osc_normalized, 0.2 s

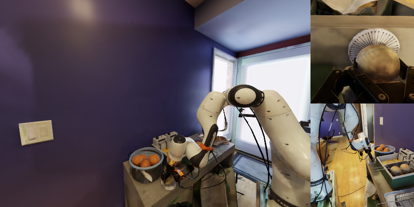R 525 210 35, 28 -5 -96, 19 98 0, 69. Camera 135 714 637, 70 -70 -12, -71 -71 -1

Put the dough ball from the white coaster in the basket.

[-0.064, 0.010, 0.220, 0.000, 0.000, 0.000, 0.33]
